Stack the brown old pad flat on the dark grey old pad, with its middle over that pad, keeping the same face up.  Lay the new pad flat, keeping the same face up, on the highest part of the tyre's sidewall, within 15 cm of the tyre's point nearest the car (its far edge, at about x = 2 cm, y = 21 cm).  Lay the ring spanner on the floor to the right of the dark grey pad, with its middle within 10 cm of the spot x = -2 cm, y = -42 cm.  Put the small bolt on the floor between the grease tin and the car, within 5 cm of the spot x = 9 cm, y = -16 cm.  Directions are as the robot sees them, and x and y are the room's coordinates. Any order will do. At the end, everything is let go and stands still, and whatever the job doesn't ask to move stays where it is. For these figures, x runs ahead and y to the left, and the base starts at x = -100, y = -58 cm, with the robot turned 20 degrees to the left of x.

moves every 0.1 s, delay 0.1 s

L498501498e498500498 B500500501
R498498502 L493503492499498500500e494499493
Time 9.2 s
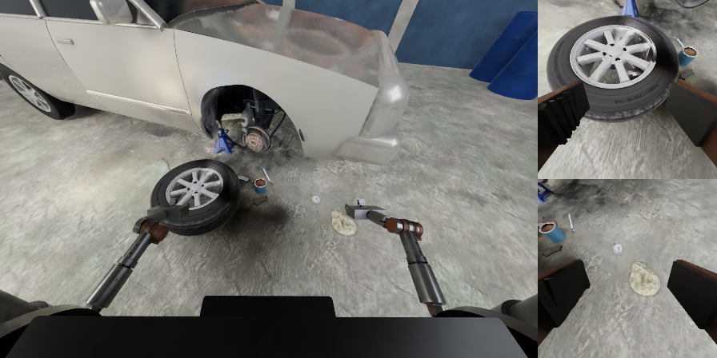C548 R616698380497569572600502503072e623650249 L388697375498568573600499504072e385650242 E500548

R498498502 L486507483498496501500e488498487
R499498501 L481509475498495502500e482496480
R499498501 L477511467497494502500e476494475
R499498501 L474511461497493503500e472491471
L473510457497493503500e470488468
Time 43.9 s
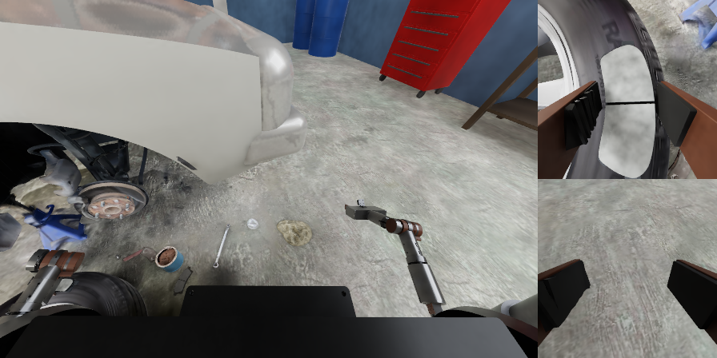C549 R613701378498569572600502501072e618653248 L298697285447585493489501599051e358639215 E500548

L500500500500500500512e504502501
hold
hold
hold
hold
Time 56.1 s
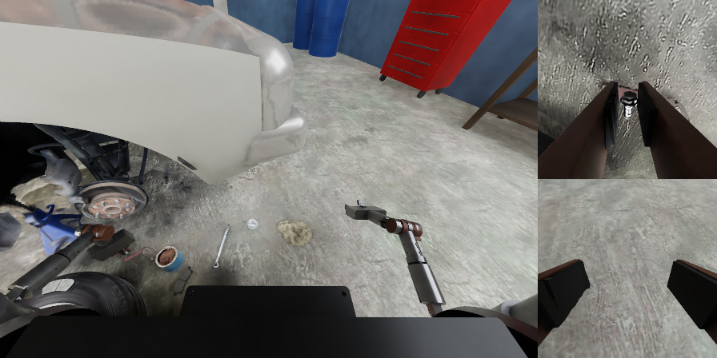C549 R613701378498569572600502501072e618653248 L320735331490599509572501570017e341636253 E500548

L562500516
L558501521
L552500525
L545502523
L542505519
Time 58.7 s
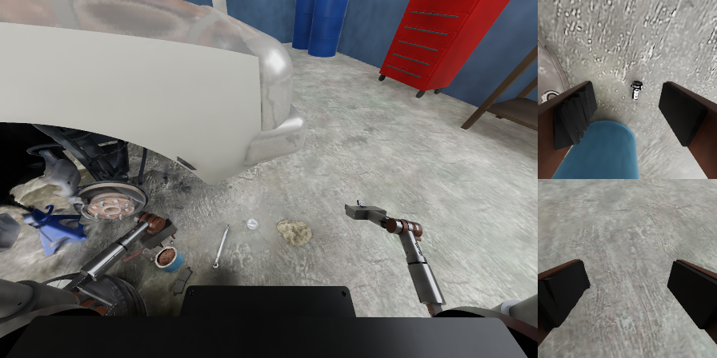C549 R613701378498569572600502501072e618653248 L363736344492599507567500574062e363646263 E500548

L468482467496487495500
L472486471497489496500
L473490474498491497500
L479493479499495498500
L483495483
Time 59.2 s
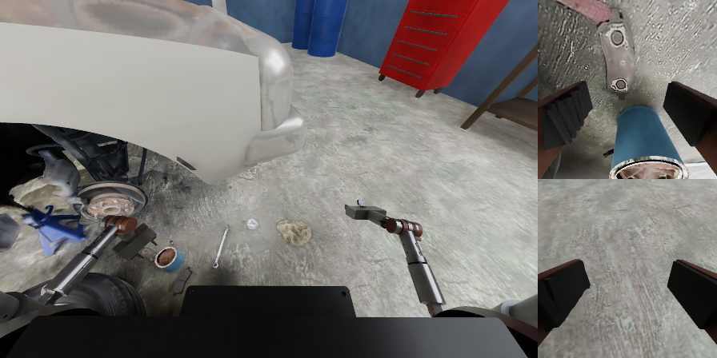C549 R613701378498569572600502501072e618653248 L348727329499600500551500586067e355644252 E500548

L492498491
L497500497
hold
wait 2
L499510507501500502500
L497521515502500505500
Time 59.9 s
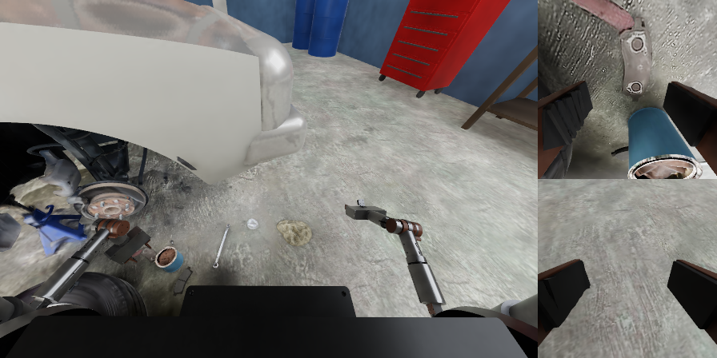C549 R613701378498569572600502501072e618653248 L344727326498600501550501586067e353643249 E500548

L497525513503501505500
L499527508503501505500
L500525502501500503500
L502521500
L500515500
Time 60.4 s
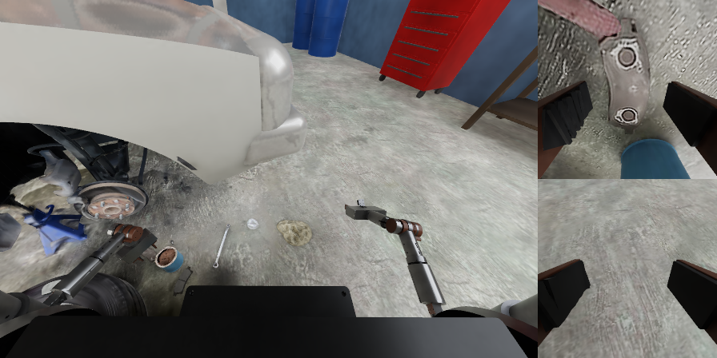C549 R613701378498569572600502501072e618653248 L343740330491599504551501586067e357645253 E500548

L500511500
L500506500500500500460
L500502500500500500460
L500500500500500500460
L501500500500500500460
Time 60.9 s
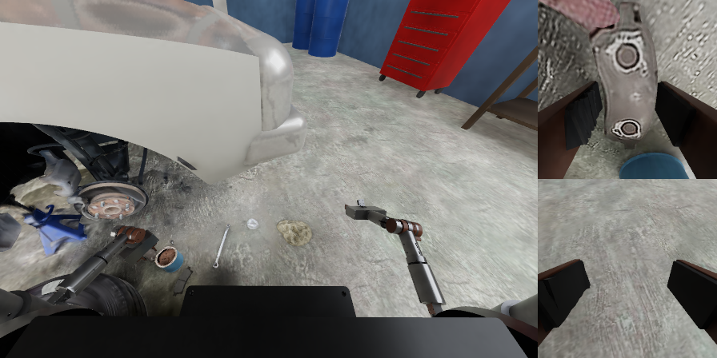C549 R613701378498569572600502501072e618653248 L343744330491599504551501586048e358645254 E500548

L500500500500500500460
L500494500
L500488499
L499481498500502500490
L498476497500505500490
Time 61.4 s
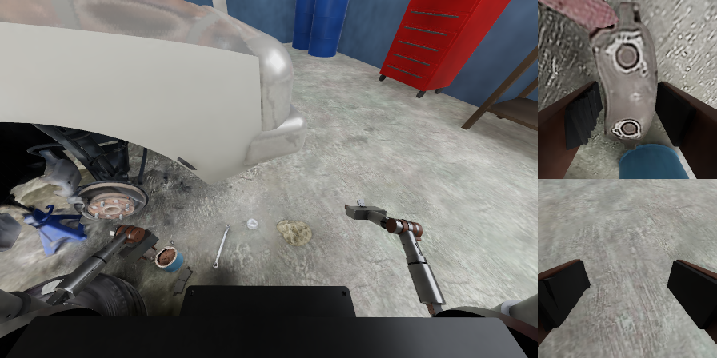C549 R613701378498569572600502501072e618653248 L344739330491600504552501585048e357645252 E500548

L498479496501505500490
L499482495500505500490
L500490497500503500490
L499497500
hold
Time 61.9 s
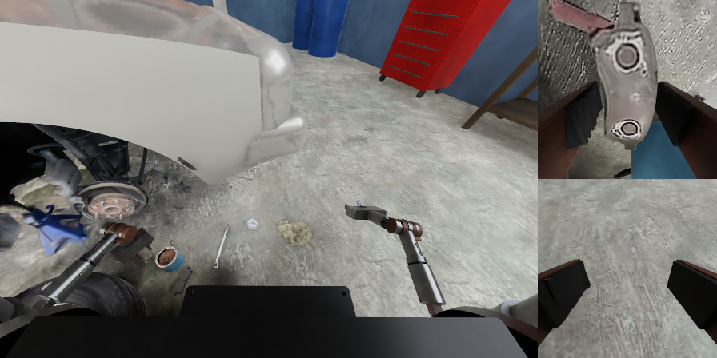C549 R613701378498569572600502501072e618653248 L344732328491600505558501582048e354644248 E500548

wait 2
L501490492500501500490
L502480484500503500490
L513473475500509500490
L524469470500515500490
L540473472500522500490
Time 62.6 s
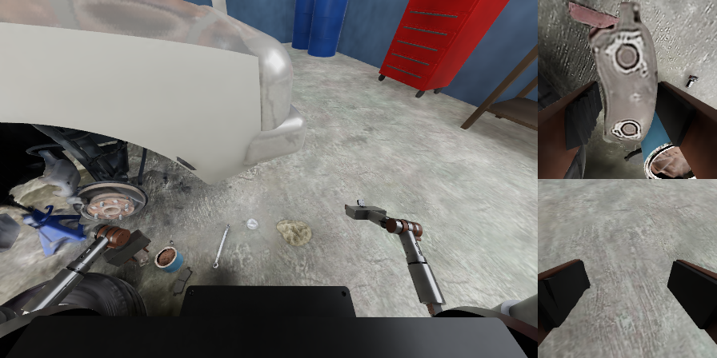C549 R613701378498569572600502501072e618653248 L347722321492599507565500576048e351642240 E500548

L552478471500527500490
L559486474500530500490
L561493477500531500490
L562500481500532499490
L561505482499531499490
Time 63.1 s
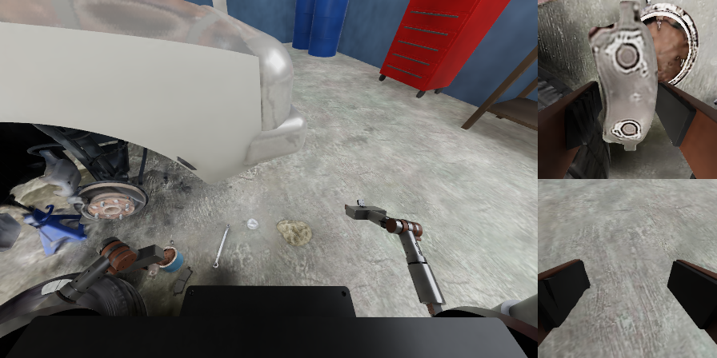C549 R613701378498569572600502501072e618653248 L376714308496599510595501532048e350641229 E500548

L553513483500527500490
L546520486500524500490
L529530487499520500490
L514536491500516500490
L501534493500512501490
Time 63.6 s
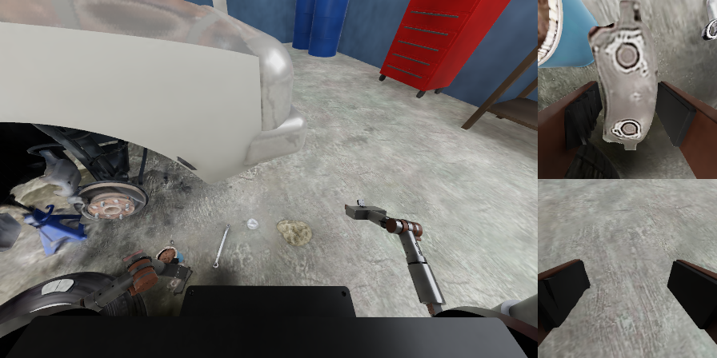C549 R613701378498569572600502501072e618653248 L399725300501599510599500487048e352642231 E500548

L495531496500510500490
L494526498500507500490
L495521499500504501490
L498515500
L499511500e498500505
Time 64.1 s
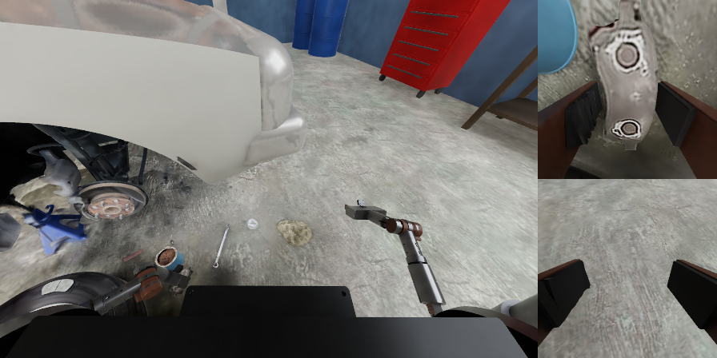C549 R613701378498569572600502501072e618653248 L397739299502600510596501473048e350642233 E500548

L499506500500500500518e497499504
L499501500500500500518
L500500500500500500512
hold
hold
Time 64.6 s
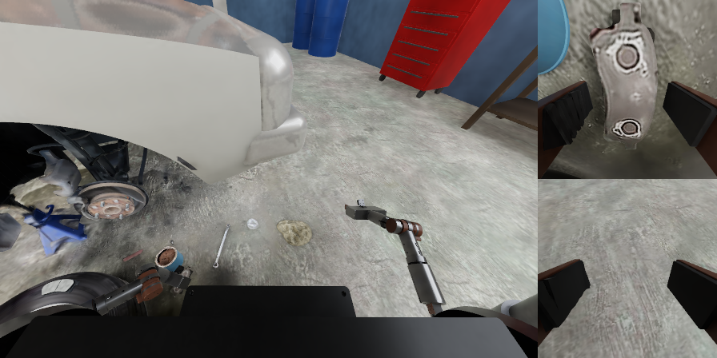C549 R613701378498569572600502501072e618653248 L397741299502600510596501472066e349642234 E500548

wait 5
L500490500
L500480500
L500471501
L500464500
L500465500
L501469500
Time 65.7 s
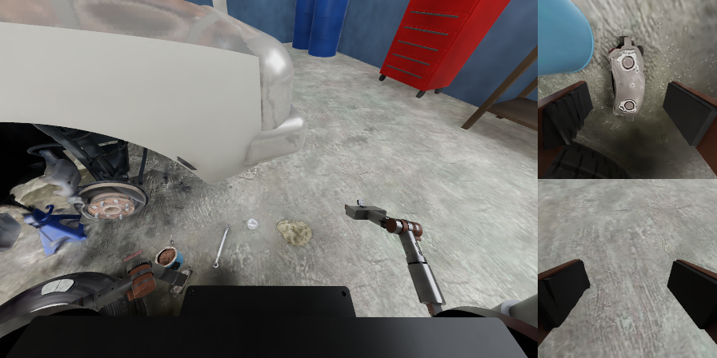C549 R613701378498569572600502501072e618653248 L397727299502599510596501472066e346640234 E500548

L501476500
L500480500
L500491500
hold
Le496498503
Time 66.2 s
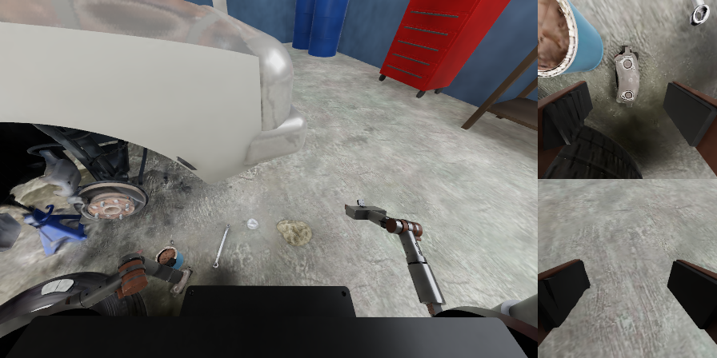C549 R613701378498569572600502501072e618653248 L397717299502599510596501472066e344638234 E500548

Le496498503
hold
hold
hold
E600500
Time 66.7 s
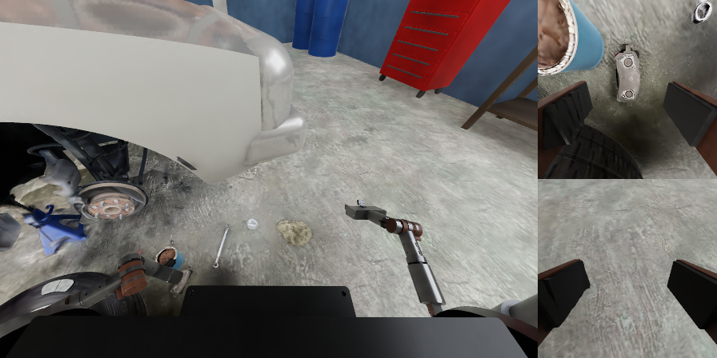C549 R613701378498569572600502501072e618653248 L397717299502599510596501472066e343638235 E504548

E600500
E557500
E513500
hold
hold
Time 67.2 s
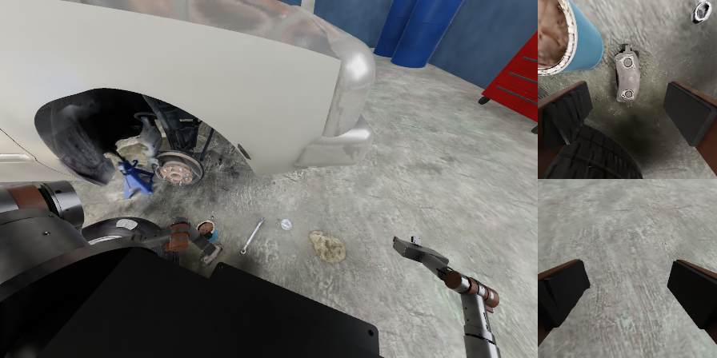C549 R659700329523569568594502467072e619652205 L429717329505599509581501441066e356638287 E520548

hold
hold
hold
hold
hold
